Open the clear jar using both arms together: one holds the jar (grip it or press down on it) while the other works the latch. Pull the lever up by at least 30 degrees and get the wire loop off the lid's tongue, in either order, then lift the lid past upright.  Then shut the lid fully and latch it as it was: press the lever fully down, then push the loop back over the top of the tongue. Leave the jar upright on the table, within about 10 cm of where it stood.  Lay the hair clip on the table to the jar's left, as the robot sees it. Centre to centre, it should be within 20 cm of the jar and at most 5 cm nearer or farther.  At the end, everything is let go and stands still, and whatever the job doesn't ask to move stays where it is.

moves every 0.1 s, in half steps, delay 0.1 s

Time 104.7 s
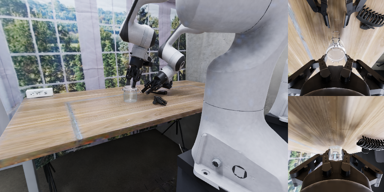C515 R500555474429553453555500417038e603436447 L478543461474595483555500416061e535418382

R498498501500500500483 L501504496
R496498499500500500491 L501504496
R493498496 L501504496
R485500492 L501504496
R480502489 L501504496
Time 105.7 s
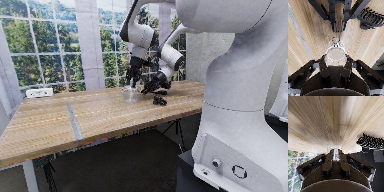C515 R498554471430553451557500418016e602436446 L478543461474595483555500416061e535418382

R466526499500506500500 L501504496
R465526500500506500500 L501504496
R463524500500508500500 L501504496
R466520503500508500500 L501504496
R468518505500508500500 L501504496
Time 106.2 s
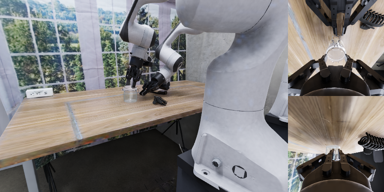C515 R495556468431553451558500418016e601437446 L478543461474595483555500416061e535418382

R481510514500508500505 L501504496
R491504519499508498505 L501504496
R496492522499508498500 L501504496
R498480523500508500500 L501504496
R498468521500506500500 L501504496
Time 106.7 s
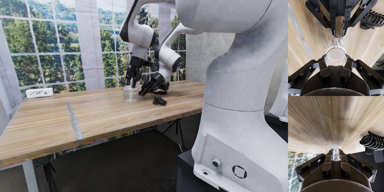C515 R494556468430553451557500418021e600437446 L478543461474595483555500416061e535418382

R496460516 L501504496
R501458510 L501504496
R506458507 L501504496
R511464503 L501504496
R513468503 L501504496
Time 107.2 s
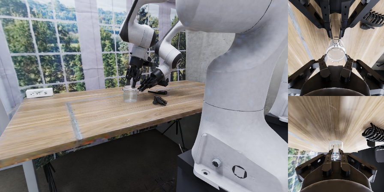C515 R493549471429552453556501417021e602434444 L478543461474595483555500416061e535418382

R510478499 L501504496
R505484495 L501504496
R497490490 L501504496
R492492486 L501504496
R492494486 L501504496
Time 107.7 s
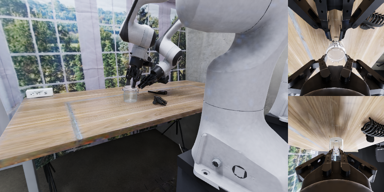C515 R493545471429553454555501417021e603432443 L478543461474595483555500416061e535418382

R489494484 L501504496
R488496487 L501504496
R486496487 L501504496
R484498488 L501504496
R480500489 L501504496
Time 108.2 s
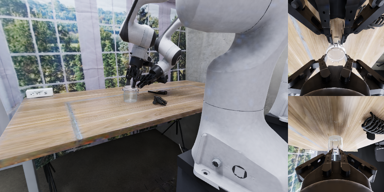C515 R491544468429552452556501417021e602431442 L478543461474595483555500416061e535418382

R483500492 L501504496
R487500497 L501504496
R488502501 L501504496
R490502501 L501504496
R490502501 L501504496
R490502501 L501504496
R490502503 L501504496
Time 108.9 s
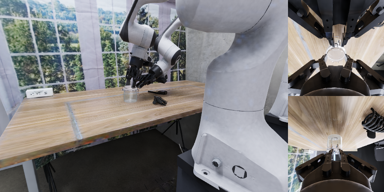C515 R490544467429552452556500417021e602431442 L478543461474595483555500416061e535418382

R490502503 L501504496
R492502502 L503504497
R495502504 L503504497
R495502504 L506504498
R497502503 L506504498
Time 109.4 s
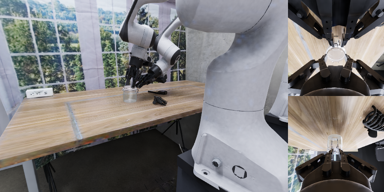C515 R489544467429553453555500417021e602431442 L478543461474595483555500417061e535418382

R499502502 L506504498
L506504498
L506504498
R500504500 L506504498
R500504500 L506504498
R500504500 L506504498
R500504500 L506504498
R500504500 L506504498
R510502506501500498500 L506504498
R518498512 L506504498
R543490527506500492500 L506504498499500498524
R568482541509500487500 L506504498499500498524
R567476539507500488500 L506504498501500498522
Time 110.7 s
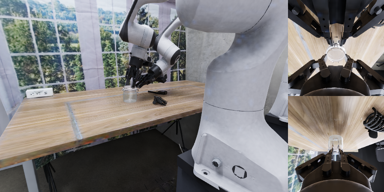C515 R490544469430554454555500417021e602431442 L478544460474595482555500417067e535418382

R581462538509500487500 L505498503501500498514
R594452532508500485500 L504490505504500499505
R606448529508498483500 L504488507
R613442524508498483500 L504486507
R618440521508498483500 L503484503
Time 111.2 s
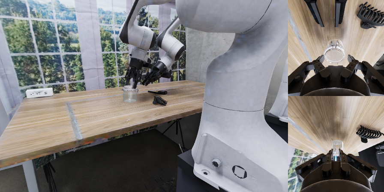C515 R501541479434563458554501416021e606426440 L478546460474595482555500417084e535419382

R618438515508498483500 L504484501
R621438510506498484540 L504478501
R622438505506498484540 L504474499
R621438501503498482540 L504472499
R621438501503498482540 L505466496
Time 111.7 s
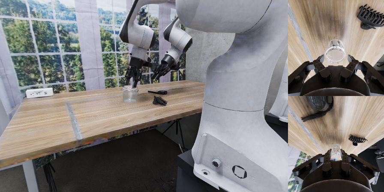C515 R516534486441572464554502416036e613417435 L478544461474595483555501417084e535418382

R621438501504498484540 L507462494
R620438500504498484537 L510460491498498499500
R620440500504498484529 L520458484499486498500
R620440498504498484521 L532456481501476496500
R606448493503498487512 L536460480503474497500
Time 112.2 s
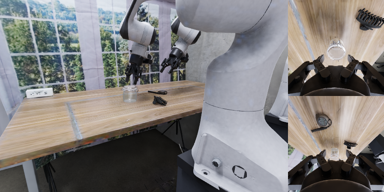C515 R533526492449580469554502416077e621410430 L479540462475595484558502418084e535416380

R604450492503498487500 L551464475505466496500
R601452490503498487500 L562468470507460496500
R595456490501500487500 L574474467507452496500
R588460488499500490500 L579476463507450496500
R574468481498500492500 L579480463507448496500
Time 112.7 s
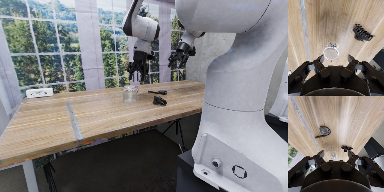C515 R546519496455585473555503416085e627405425 L487536460481597485576505435084e537413376

R562476478496498493500 L578482461509448495500
R549482474495498495500 L577482462509448495500
R538488473495498497500 L575482462509448495500
R534490472495498497500 L575484464511448495500
R532490472495498497500 L574488467513448496500
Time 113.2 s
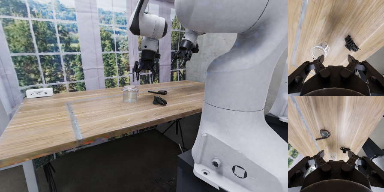C515 R551516498457587475555502416085e630403423 L501535456488598485593505463084e540409371

R532490472493500498500 L572496469513448496500
R530488473493500498500 L570504470513446496500
R526488476 L565516471513448496500
R520490484 L557526474513448496500
R512494490 L544536477513452496500
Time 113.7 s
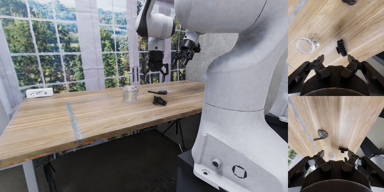C515 R554515494459587472555500416085e631402421 L515538452496600491600504500084e543406366

R503498497 L533544483512454497500
L521546488512456497500
R497504503 L515548494510458499500
R495506504 L508550500508464500500
R495506504 L507552502506468500500
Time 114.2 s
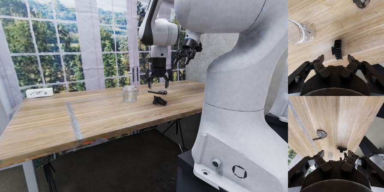C515 R555514494458587472555499416085e633401420 L518545449499600497597501526084e543406367

R495506504 L505550505504480499500
R495506505 L505548505502490499500
R495504505 L504544507
R495504505 L502540508
R495502505 L500528508
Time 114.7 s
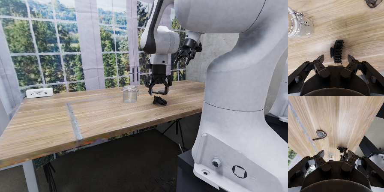C515 R555515493459587472555499416085e633402420 L519553449500600499593500537084e544409371

R495500505 L500524508
R495500505 L499522511
R495498504 L499518511
L499520511
L499520513
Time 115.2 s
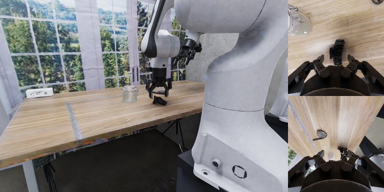C515 R555515494459587472555499416085e632402421 L519557448500600499593500538084e544411374

L499520513
L499520513
L497516513
L497512513
L498508515
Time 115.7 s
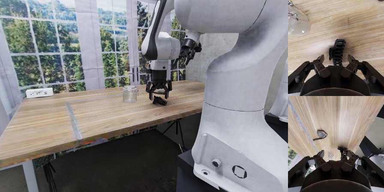C515 R555515494459587472555499416085e632402421 L519560448500600499592500538084e544412376

L498506515
L498506515
L497506513
L498506509
L499504504
